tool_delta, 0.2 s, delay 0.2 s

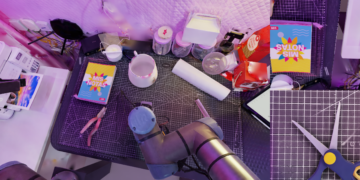R -16 735 64, 0 100 0, 99 0 -16, 88. L -404 394 179, 6 87 49, -99 -2 16, 88. Camera 820, -8 94 33, 100 8 0

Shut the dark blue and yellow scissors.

R549508572500500464500
